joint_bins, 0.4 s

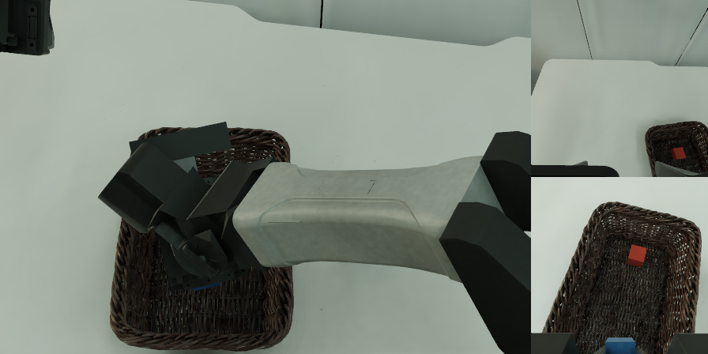R joints 68 117 83 -28 27 38, 224 101 106, 58 22 -78, 37 -93 2, 26. L joints 0 71 72 -41 1 0, 337 298 307, 76 -2 -64, -2 -100 1, 74. Camera -220 -23 860, 60 8 -79, 13 -99 0

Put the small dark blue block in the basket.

128 149 132 128 139 156 0 128 128 128 128 128 128 254
